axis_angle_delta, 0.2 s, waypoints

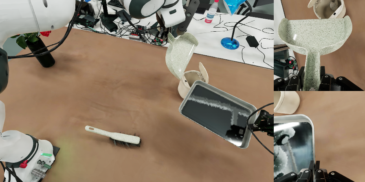R 337 -333 267, 12 36 -93, -25 -89 -38, 6. L 604 66 390, 38 -10 -92, -90 18 -39, 29. Camera 21 10 798, 53 18 -83, 32 -95 0

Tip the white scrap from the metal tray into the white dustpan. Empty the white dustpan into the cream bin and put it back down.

right position: 0.0 0.0 0.0; gripper: 0.0
left position: -4.0 7.1 -6.2; rotation: -0.70 0.68 -0.22 11.3; gripper: 0.0
